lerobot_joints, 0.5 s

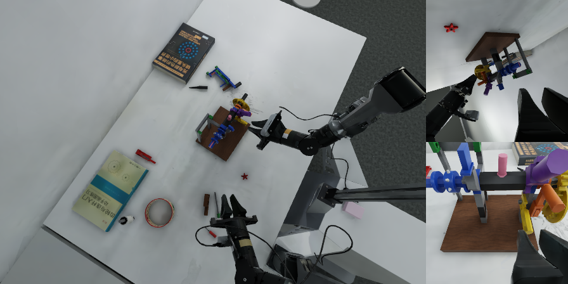R joints 61 103 -44 89 -51 -41, 324 -71 98, 85 -5 -52, -6 -100 -1, 20. L joints 24 71 -28 -78 58 -39, 280 214 178, 60 -65 -47, 80 48 36, 22. Camera 321 237 876, 13 -22 -97, -87 -49 0
{"right_j1.pos": 61.3, "right_j2.pos": 102.9, "right_j3.pos": -44.0, "right_j4.pos": 88.8, "right_j5.pos": -51.0, "right_j6.pos": -40.5, "right_grip.pos": 21, "left_j1.pos": 24.0, "left_j2.pos": 71.0, "left_j3.pos": -28.0, "left_j4.pos": -78.4, "left_j5.pos": 58.1, "left_j6.pos": -38.8, "left_grip.pos": 24}

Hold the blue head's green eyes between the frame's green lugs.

{"right_j1.pos": 64.7, "right_j2.pos": 99.2, "right_j3.pos": -42.4, "right_j4.pos": 82.2, "right_j5.pos": -39.7, "right_j6.pos": -7.7, "right_grip.pos": 21, "left_j1.pos": 24.0, "left_j2.pos": 71.0, "left_j3.pos": -28.0, "left_j4.pos": -78.4, "left_j5.pos": 58.1, "left_j6.pos": -38.8, "left_grip.pos": 24}
